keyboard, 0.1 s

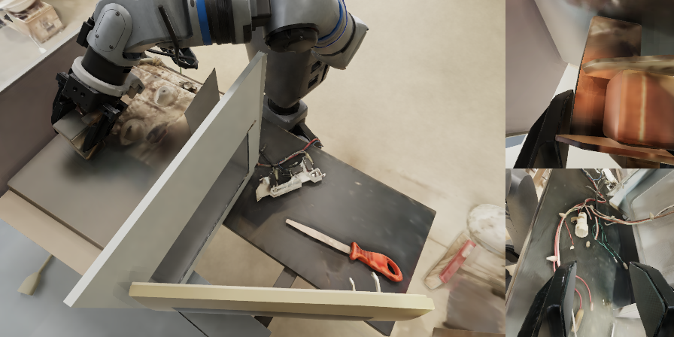R -151 480 527, 58 38 -72, -40 -64 -66, 40. L -241 314 210, -60 67 -44, 79 40 -46, 38. Camera 581, 1 89 46, 100 -1 0

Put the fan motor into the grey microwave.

L> d2 r11 s1 i2 j1 x38
